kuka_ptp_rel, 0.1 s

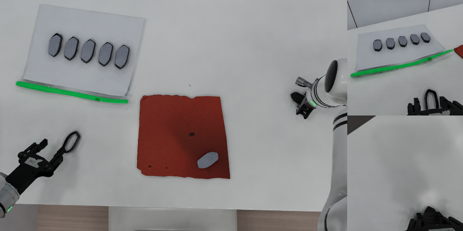R joints 51 91 -132 -17 85 59 108, 393 -383 13, 5 -2 -100, -87 48 -5, 27. L joints -14 -70 -2 -107 52 42 63, 264 223 60, 63 -26 -73, -38 -92 0, 42. Camera 282 -191 843, 9 14 -99, 3 -99 -14

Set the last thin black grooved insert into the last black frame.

R: GRIP(28.5)
L: PTP_REL {A1 0.88, A2 -0.02, A3 0.06, A4 0.59, A5 2.28, A6 -0.50, A7 -0.99}
L: GRIP(43.1)
